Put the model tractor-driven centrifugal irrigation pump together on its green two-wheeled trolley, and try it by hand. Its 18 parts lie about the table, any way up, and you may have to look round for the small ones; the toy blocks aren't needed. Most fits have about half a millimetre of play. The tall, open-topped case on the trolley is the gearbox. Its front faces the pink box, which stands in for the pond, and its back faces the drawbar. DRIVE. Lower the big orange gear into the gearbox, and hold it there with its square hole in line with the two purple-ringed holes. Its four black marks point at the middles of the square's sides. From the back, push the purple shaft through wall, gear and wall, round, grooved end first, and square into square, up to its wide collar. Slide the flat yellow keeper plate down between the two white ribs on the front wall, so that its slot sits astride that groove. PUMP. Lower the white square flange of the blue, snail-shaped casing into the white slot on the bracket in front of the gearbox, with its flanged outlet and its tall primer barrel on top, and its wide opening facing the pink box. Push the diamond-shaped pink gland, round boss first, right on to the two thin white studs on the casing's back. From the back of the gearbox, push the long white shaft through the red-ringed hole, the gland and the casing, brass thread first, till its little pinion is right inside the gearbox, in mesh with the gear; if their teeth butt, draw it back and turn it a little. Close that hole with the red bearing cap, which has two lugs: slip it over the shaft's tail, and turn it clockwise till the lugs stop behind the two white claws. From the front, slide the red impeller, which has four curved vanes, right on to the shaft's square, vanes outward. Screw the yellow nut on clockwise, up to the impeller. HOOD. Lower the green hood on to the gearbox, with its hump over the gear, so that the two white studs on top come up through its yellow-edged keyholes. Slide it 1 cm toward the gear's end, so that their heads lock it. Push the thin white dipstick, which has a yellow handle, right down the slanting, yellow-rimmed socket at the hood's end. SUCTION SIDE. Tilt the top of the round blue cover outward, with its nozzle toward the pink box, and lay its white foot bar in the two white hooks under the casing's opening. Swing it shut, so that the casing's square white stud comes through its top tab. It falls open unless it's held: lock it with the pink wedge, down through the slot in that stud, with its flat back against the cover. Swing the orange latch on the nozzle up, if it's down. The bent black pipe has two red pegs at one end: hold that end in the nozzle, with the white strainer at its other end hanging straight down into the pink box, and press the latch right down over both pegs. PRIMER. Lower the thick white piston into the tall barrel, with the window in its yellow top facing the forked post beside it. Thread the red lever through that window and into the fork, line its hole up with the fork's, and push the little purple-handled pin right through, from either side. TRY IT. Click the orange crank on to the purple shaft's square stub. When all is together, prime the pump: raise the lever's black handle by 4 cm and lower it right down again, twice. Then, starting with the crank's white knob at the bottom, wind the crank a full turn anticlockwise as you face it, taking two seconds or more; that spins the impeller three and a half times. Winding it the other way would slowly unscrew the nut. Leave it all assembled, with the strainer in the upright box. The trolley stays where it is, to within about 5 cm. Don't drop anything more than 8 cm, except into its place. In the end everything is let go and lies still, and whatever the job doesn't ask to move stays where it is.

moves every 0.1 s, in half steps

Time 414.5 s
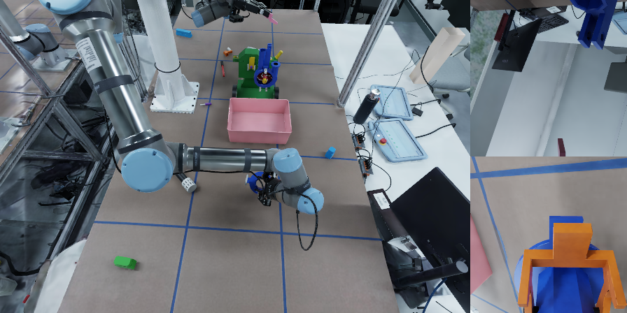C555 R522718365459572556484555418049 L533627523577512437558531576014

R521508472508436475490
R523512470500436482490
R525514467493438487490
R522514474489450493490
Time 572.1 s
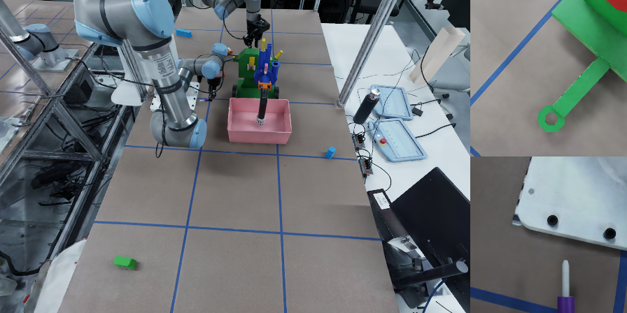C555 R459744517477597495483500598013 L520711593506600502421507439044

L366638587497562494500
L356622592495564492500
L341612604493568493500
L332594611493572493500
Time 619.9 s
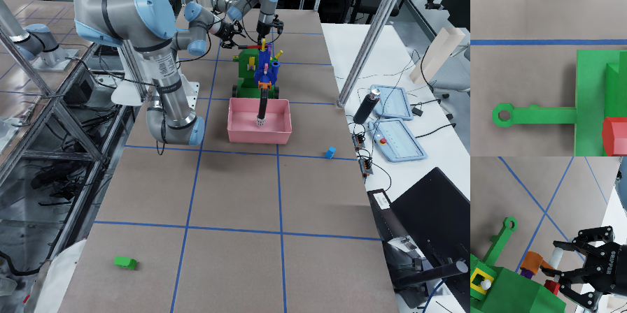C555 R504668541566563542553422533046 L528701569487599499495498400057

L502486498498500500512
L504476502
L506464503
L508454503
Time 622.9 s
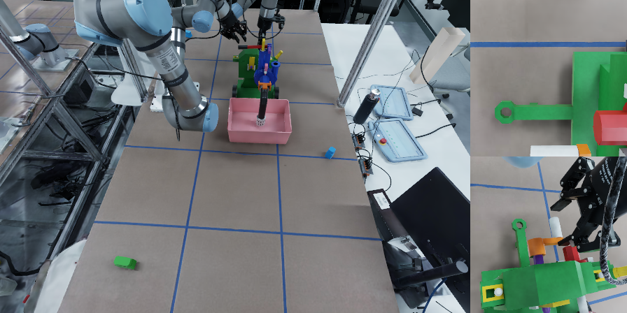C555 R504662533547584525587459473034 L529694569487599498495498400064

R501478470513558535500
R501478472511560533500
R501480472511560531500
R501482472511562531500
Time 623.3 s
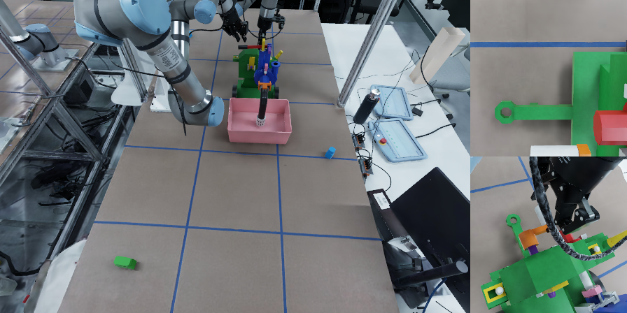C555 R505660529540590519583473450034 L529694569487599498495498400064

R501482472511562529500
R501482472509562529500
R501484474509564527500
R501484474509564527500
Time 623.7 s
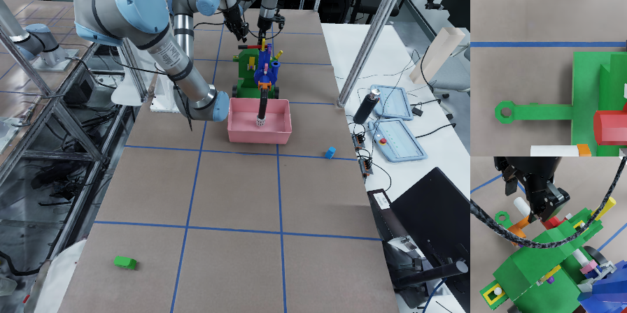C555 R505658526533593513569485430034 L529695569487599498495498400064

R500486476507564527500
R500486476506564525500
R500488476506564525500
R502490478506564524500
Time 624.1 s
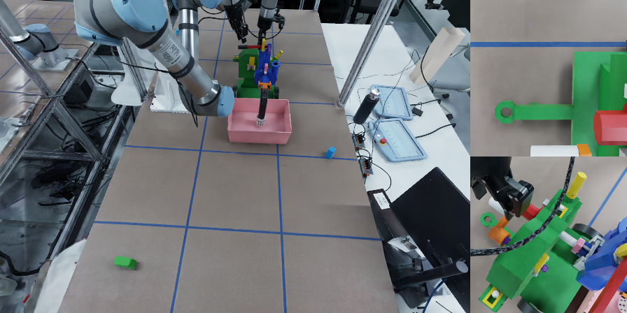C555 R505656523525596508549494413034 L529695569487599498495498400064

R502494478504566524500
R502498480504566524500
R502502482502566524500
R500506484502566522500
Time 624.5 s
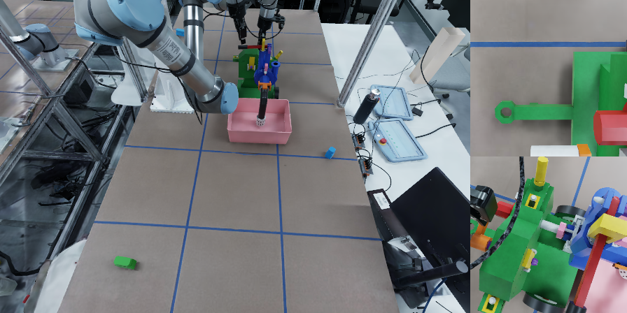C555 R505656521518598504528499404034 L529695569487599498495498400064

R501512488502560520500
R501518492502552518500
R501520494502544516500
R502518496501534512500
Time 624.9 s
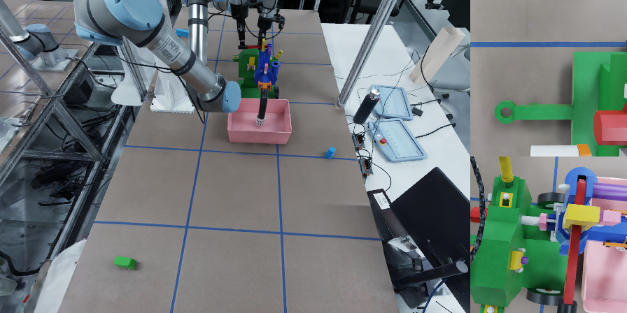C555 R505658519510599501502501400034 L529695569487599498495498400064

R502518498501522508500
R502518498500514504500
R504520498498508502500
R504518498
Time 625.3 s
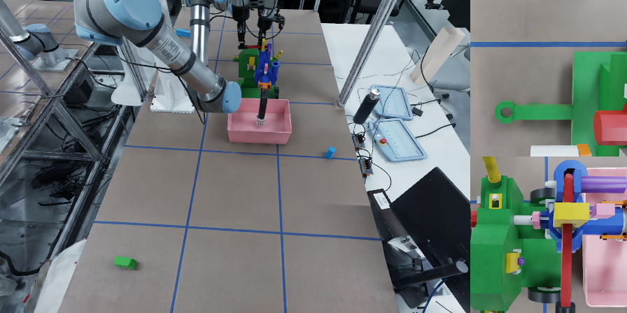C555 R505660519508600501495501400034 L529695569487599498495498400064

R502518498
R502518498
R500516500
R500514500
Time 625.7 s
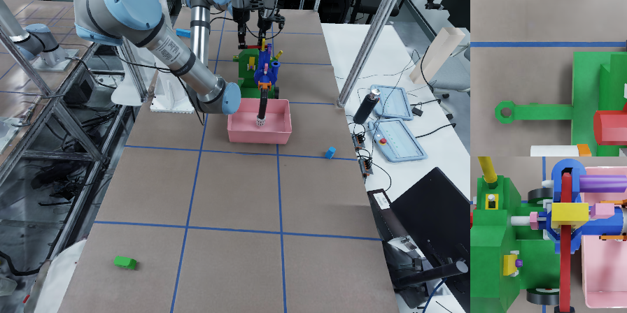C555 R505661519508600500494501400034 L529695569487599498495498400064

R500514500
R500512500
R498512500
R498512500
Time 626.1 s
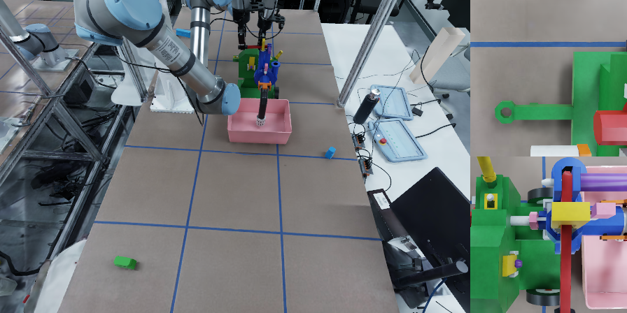C555 R505663519508600500494501400034 L529695569487599498495498400064

R498512500
R500512500
R500512500
R500512500
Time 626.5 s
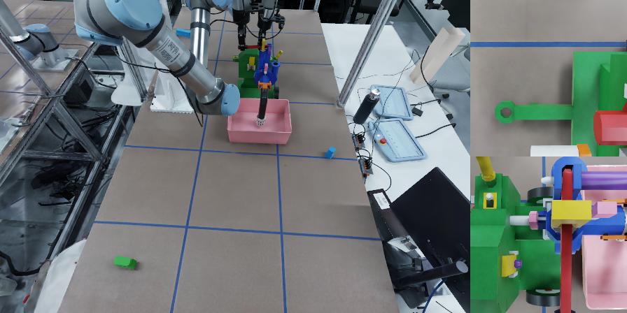C555 R505663519508600500494501400034 L529695569487599498495498400064

R500512500
R500512500
R500512500
R498510500
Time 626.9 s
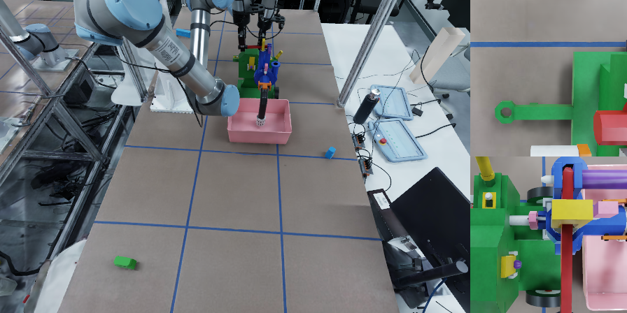C555 R506664519508600500494501400034 L529695569487599498495498400064

R498508500
R498506500
R498506500
R498504500
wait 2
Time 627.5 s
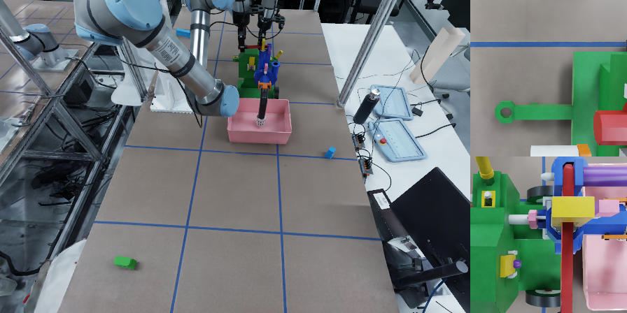C555 R505665519508600500494501400034 L529695569487599498495498400064

hold
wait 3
R502502500502500500467
R502504500502500498467
R502504500502500498467
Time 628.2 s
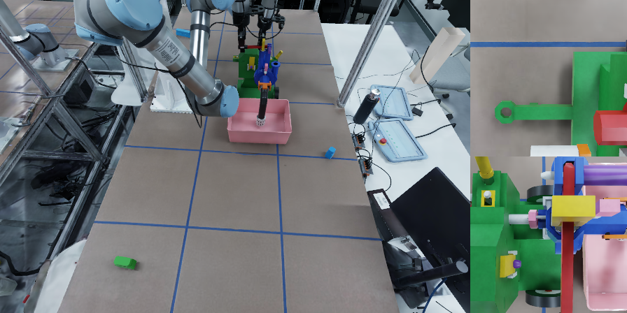C555 R505666519508600500494501400034 L529694569487599498495498400064

hold
R500500500500500498477
R500498500500500500483
R500498500500500500483
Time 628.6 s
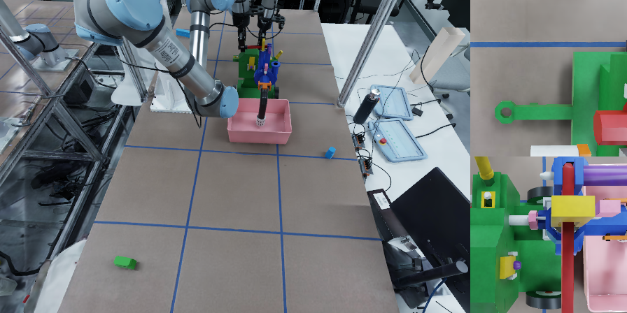C555 R506666519508600500493501400017 L529694569487599498495498400064

R498486500501498510483
R496474500502498522490
R496474500502500522490
R498466502501500528490
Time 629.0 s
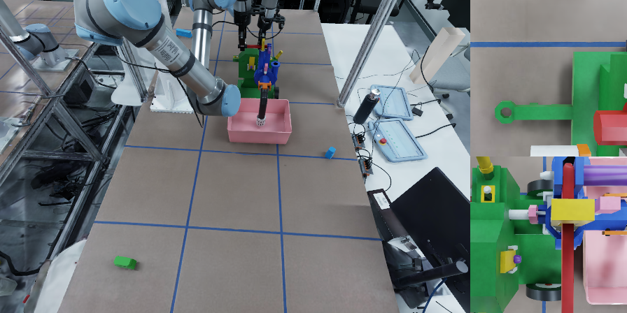C555 R505665519503600501494501400017 L529694569487599498495498400064

R500462502501500532490
R500468502501500526490
R502462502503500530490
R502460502503500532490
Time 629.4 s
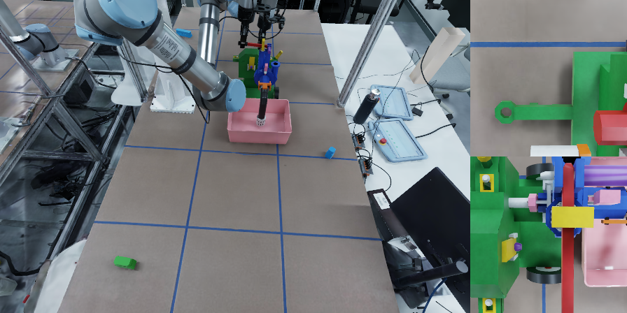C555 R505661519490599501494500400017 L529694569487599498495498400064

R502466502502500526490
R504462502503500530490
R506458501503500534490
R506466501503500528490
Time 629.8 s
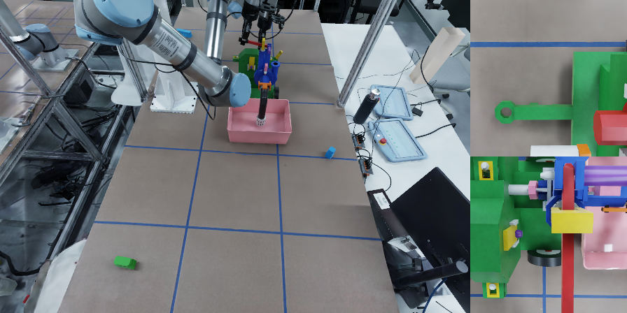C555 R505657519478597502494501400017 L529694569487599498495498400064

R506474501502500520490
R504482502501502512490
R504488502
R502492502
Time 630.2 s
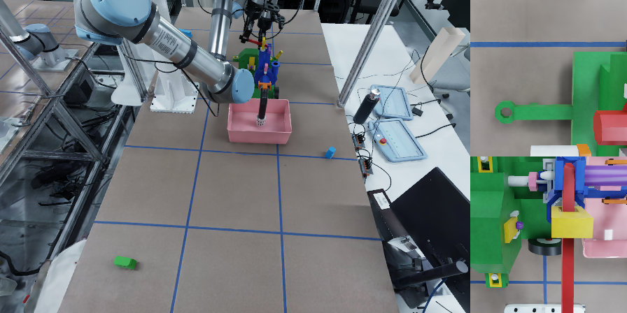C555 R505655519471596502494501400017 L529694569487599498495498400064

R500506502499500490490
R498520500500500478490
R498520500500500478490
R496532500499500470490
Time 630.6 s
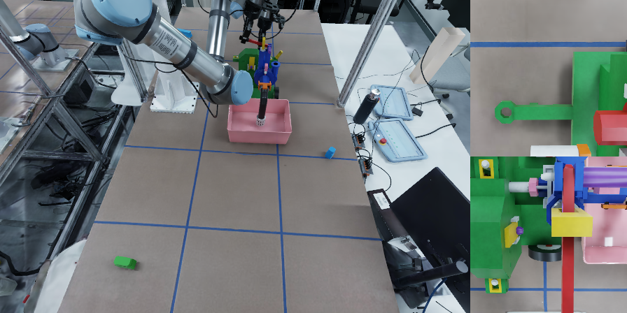C555 R505656519477597502494501400017 L529694569487599498495498400064

R496538500499500466490
R496532500499500472490
R498536502499500468490
R500540502499500466490
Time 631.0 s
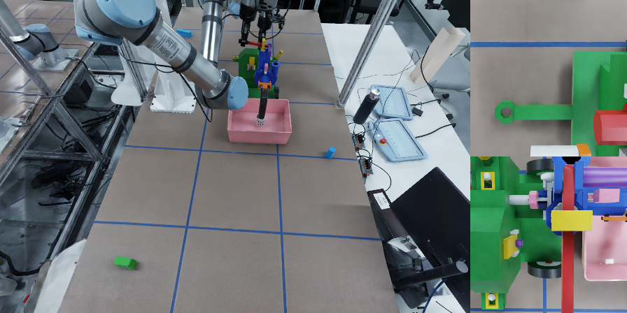C555 R505660519489599502494501400017 L529694569487599498495498400064

R500534502499500472490
R500536502499500468490
R502538500499500466490
R502532500499500472490
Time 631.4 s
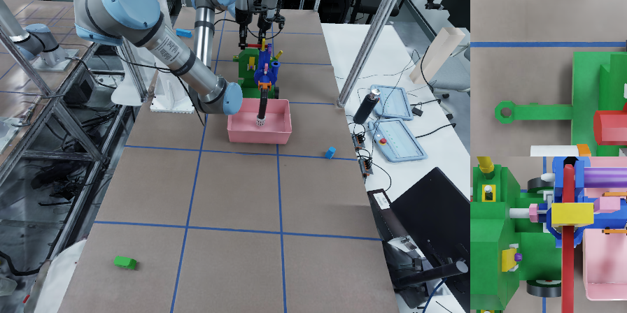C555 R506664519502600501494501400017 L529694569487599498495498400064

R500524500498500480490
R500516500499500488490
R498510500499500494490
R498506500
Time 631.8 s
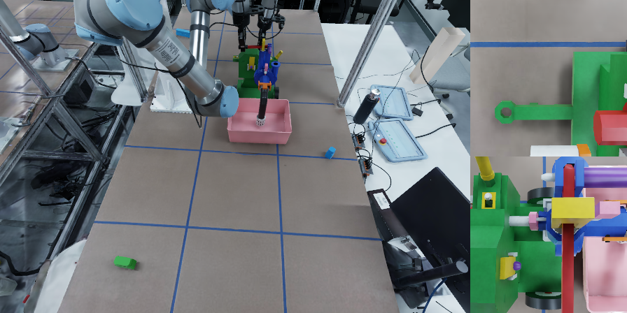C555 R506666519509600500494501400017 L529694569487599498495498400064

R498504500
hold
R496490500501500510490
R496478500502500522490
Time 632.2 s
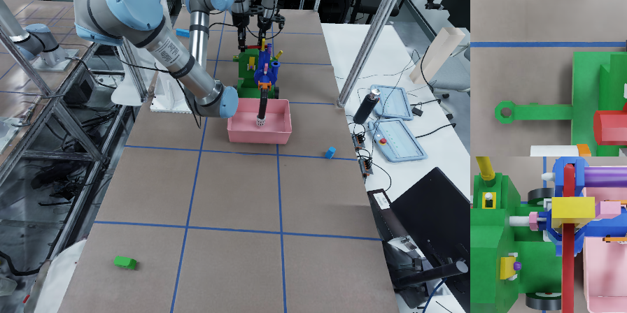C555 R505666519508600500494501400017 L529694569487599498495498400064

R496476500502500522490
R498466500503500528490
R500460500503500532490
R500464500503500528490
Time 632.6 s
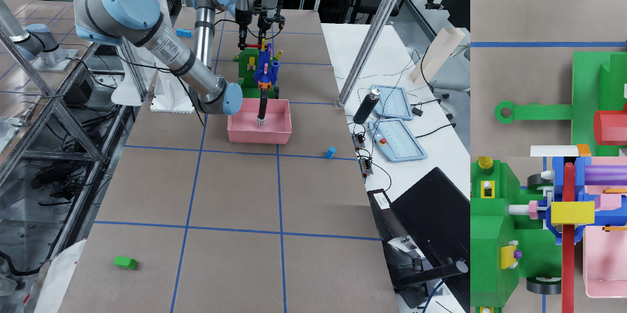C555 R505663519497600501494501400017 L529694569487599498495498400064

R502460502501500532490
R502456502501500534490
R504462502503500528490
R506458501503502532490
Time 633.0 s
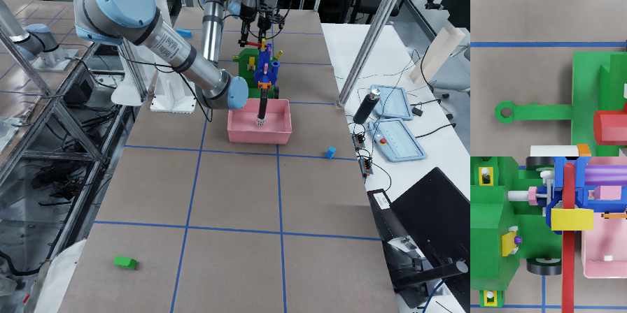C555 R505659519484599501495500400017 L529694569487599498495498400064

R508456501503502534490
R506462501503502528490
R506470501502500520490
R504478502501500512490
